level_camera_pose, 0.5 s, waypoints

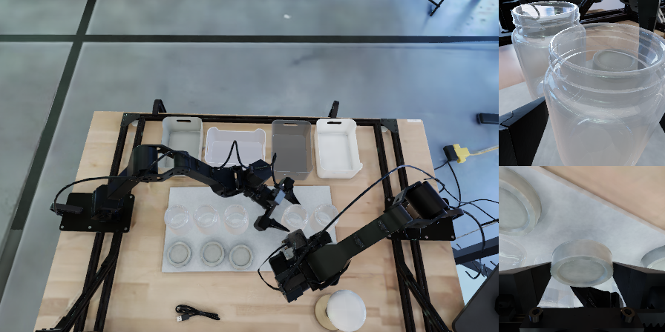R 126 952 192, -22 86 45, -89 1 -46, 72. L 132 952 282, 81 33 -49, -52 1 -85, 79. Camera 1019, 0 90 43, 100 0 0
R532738298478586545411501454072 L533738321581533451448501415079

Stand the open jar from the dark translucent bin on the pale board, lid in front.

R532748298478587545411501454061 L528719324581534451448500414080
